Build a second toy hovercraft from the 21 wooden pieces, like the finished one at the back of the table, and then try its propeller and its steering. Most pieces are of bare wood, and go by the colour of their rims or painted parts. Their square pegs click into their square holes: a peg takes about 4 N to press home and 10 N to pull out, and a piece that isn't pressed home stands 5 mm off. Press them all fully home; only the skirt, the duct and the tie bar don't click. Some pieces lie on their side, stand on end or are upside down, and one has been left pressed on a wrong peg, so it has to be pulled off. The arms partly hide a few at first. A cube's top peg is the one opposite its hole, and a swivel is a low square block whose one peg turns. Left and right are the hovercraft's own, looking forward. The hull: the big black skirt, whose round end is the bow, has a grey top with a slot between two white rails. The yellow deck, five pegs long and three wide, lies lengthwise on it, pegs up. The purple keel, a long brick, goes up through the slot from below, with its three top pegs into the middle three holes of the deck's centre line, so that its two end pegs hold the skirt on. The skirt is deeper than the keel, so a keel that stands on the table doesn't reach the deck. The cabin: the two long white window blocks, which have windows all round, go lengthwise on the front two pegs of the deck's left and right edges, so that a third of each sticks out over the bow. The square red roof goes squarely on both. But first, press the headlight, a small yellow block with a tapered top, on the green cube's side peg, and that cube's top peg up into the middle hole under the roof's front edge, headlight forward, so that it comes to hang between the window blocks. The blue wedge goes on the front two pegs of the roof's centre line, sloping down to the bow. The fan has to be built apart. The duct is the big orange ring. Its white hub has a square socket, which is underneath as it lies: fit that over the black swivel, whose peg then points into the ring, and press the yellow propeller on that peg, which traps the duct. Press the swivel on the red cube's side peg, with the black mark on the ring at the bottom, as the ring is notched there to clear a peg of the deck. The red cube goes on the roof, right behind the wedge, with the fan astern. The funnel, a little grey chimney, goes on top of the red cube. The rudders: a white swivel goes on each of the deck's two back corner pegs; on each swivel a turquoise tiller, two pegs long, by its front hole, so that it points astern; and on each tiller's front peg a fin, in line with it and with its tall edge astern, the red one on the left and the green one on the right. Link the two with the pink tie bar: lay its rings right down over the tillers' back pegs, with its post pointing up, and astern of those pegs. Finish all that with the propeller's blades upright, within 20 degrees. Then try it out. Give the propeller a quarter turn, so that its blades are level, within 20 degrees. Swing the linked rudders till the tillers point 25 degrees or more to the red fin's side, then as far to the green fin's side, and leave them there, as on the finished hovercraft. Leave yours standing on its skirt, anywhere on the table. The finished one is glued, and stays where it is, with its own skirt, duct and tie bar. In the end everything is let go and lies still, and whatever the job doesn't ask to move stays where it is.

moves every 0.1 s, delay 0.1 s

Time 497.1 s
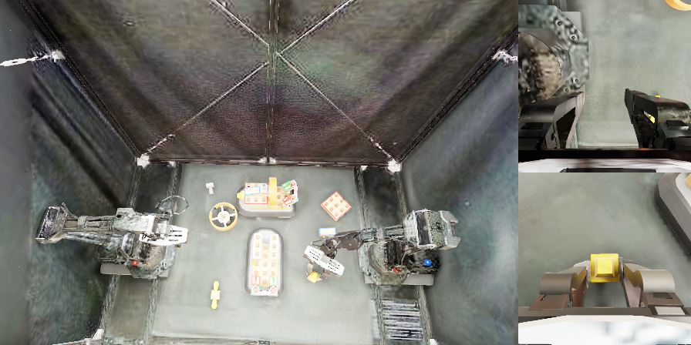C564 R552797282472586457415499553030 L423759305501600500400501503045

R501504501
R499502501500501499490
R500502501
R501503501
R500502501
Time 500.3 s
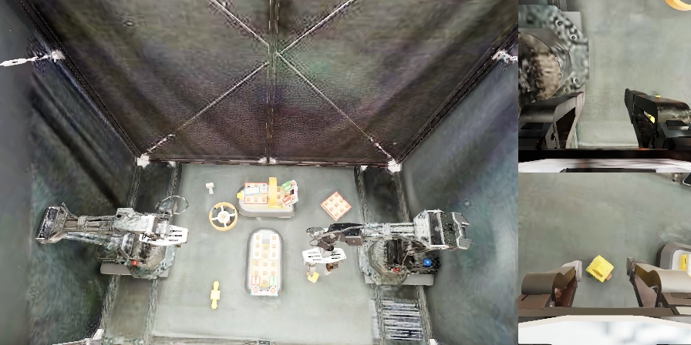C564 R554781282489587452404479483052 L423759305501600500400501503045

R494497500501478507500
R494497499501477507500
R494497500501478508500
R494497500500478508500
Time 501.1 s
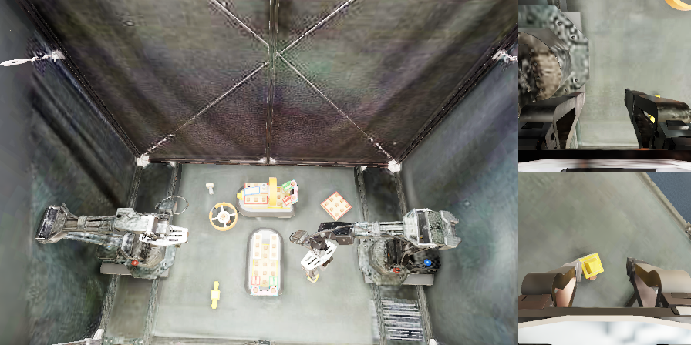C564 R553781282501586450430464438052 L423759305501600500400501503045

R494496499498478508500
R495497499498478508500
R494496500498478509500
R494497500498478509500
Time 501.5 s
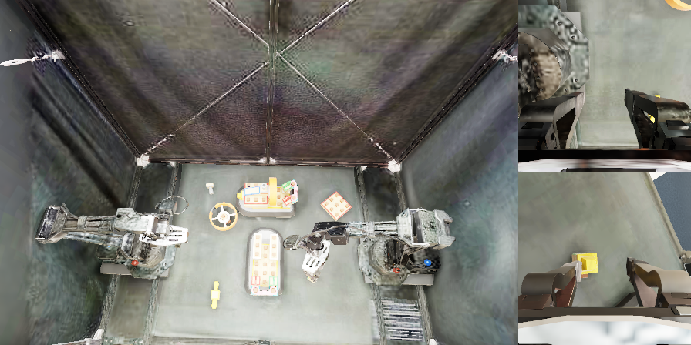C564 R552780282507585449453457423052 L423759305501600500400501503045

R494497500498478509500
R494497499497478508500
R494497499497477508500
R494497500497478509500
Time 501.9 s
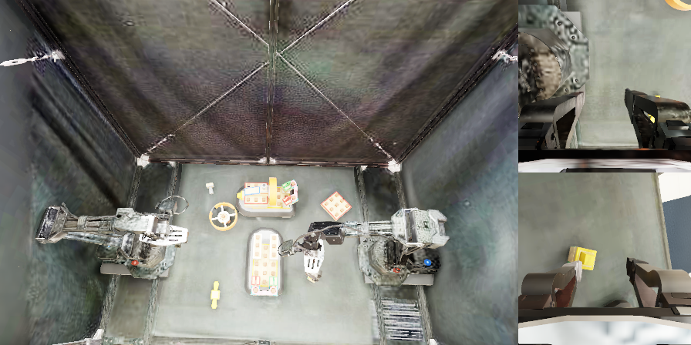C564 R551781283513585448478452415052 L423759305501600500400501503045

R495496500496478509500
R494497500496478509500
R494497499495478508500
R494497500495478509500
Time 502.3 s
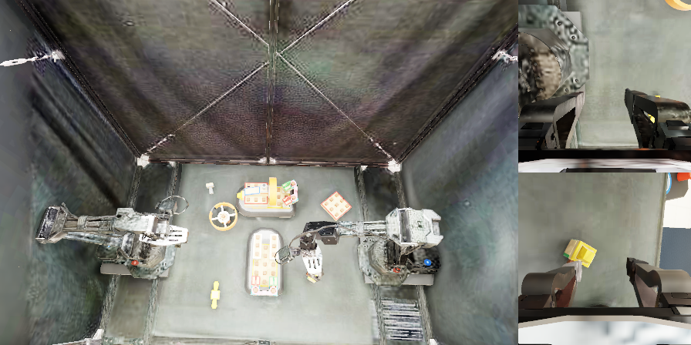C564 R551781283519583448505447416052 L423759305501600500400501503045

R495497500495478509500
R494496500495478509500
R494496500494478508500
R494497500494478509500
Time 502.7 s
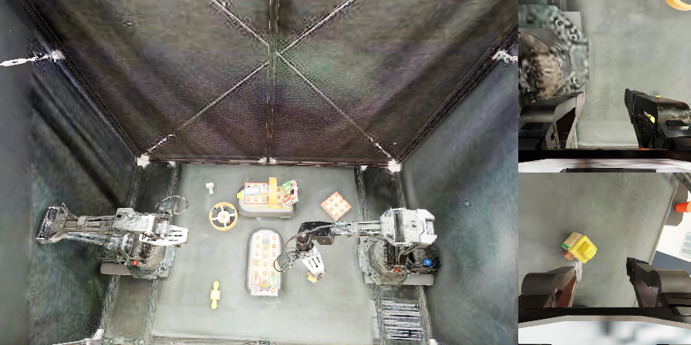C564 R550780283526582449532443424052 L423759305501600500400501503045

R495497500494479509500
R495497500493479508500
R494497500493479508500
R494497500492479508500
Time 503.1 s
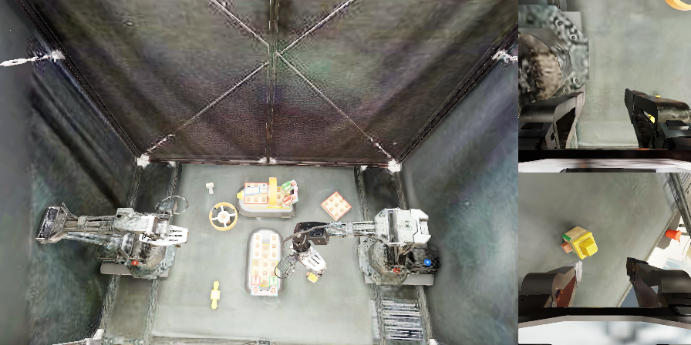C564 R550781284532580450554441440052 L423759305501600500400501503045

R495497500492478509500
R495496500492479509500
R495497500492479509500
R494496500491479508500
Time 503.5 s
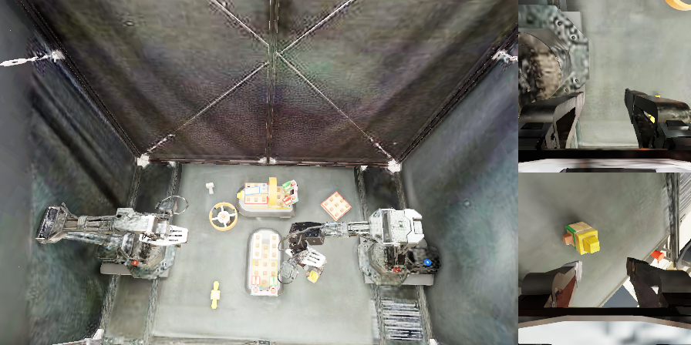C564 R549781284537579451572442462052 L423759305501600500400501503045

R495497500491479508500
R495497500491479508500
R495497500490480508500
R494497500490480508500
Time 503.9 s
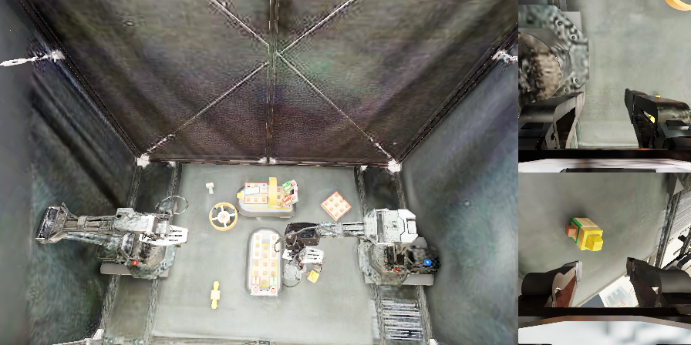C564 R548781285543576452583446488052 L423759305501600500400501503045

R494497500490480508500
R495496501490480508500
R496496500489480507500
R495497500488480507500
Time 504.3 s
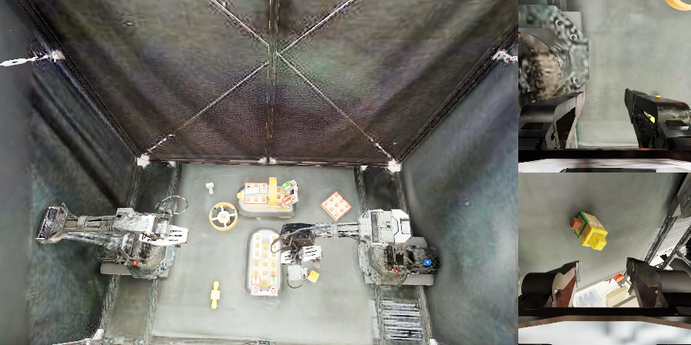C564 R548781285548574453587452515052 L423759305501600500400501503045

R495497500488480508500
R495497501488481508500
R495496501488481507500
R496496500488481507500
